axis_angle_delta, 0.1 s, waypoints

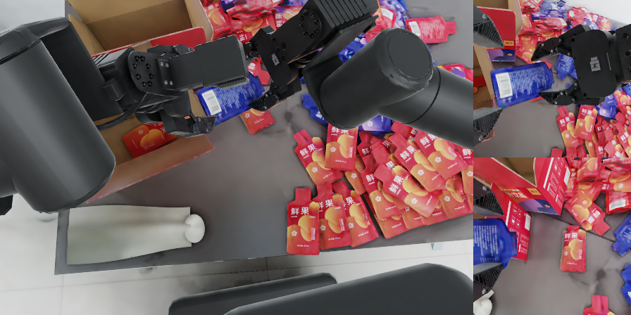R 463 -13 230, 17 39 -91, -88 -35 -31, 60. L 427 65 299, 35 -37 -86, -93 -10 -34, 78. Camera 150 49 833, 30 -4 -95, -13 -99 0

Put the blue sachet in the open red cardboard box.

right position: -0.6 1.4 1.2; rotation: 0.41 0.28 -0.87 10.2; gripper: 5.0
left position: 0.3 -0.9 0.0; rotation: 0.27 -0.83 -0.49 2.0; gripper: 7.8
